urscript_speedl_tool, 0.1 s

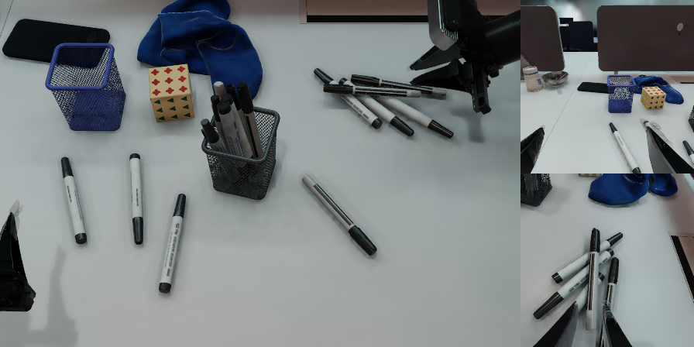R 199 623 550, -78 61 11, 7 -10 99, 24. L -304 528 275, 4 1 100, 100 -1 -4, 88. Camera 687, -2 85 53, 100 2 0

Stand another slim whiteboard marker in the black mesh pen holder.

speedl(in_tool([0.002, 0.004, -0.001, 0.00, 0.00, 0.00]), a=5) # right
rq_move(187) # right
speedl(in_tool([0.000, 0.000, 0.000, 0.00, 0.00, 0.00]), a=5) # left
rq_move(0) # left
